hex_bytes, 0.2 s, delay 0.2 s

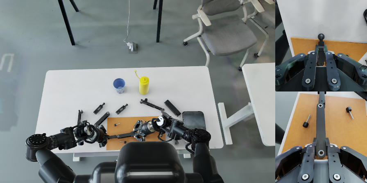R -38 1244 258, -66 74 -10, -15 0 99, 20. L -199 1242 236, 32 95 6, -15 -2 99, 14. Camera 1272, -1 91 41, 100 1 0

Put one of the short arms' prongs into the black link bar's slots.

800800800800800800E8C7D17D08248158297A3FFF
